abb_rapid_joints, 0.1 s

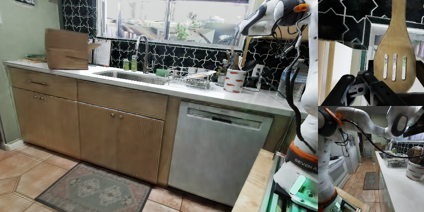R joints -20 19 -42 -88 9 176 -2, 706 456 455, 86 42 -29, -46 88 -11, 62. Camera -698 110 266, 73 59 -33, 65 -75 10
MoveAbsJ [-20.5,18.8,-42.3,-87.7,9.0,176.3,-2.3], vmax, fine, tool0;
g_MoveTo 62.3;

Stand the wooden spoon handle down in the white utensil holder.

MoveAbsJ [-21.4,17.8,-40.7,-89.0,9.0,176.9,-3.1], vmax, fine, tool0;
g_MoveTo 22.7;
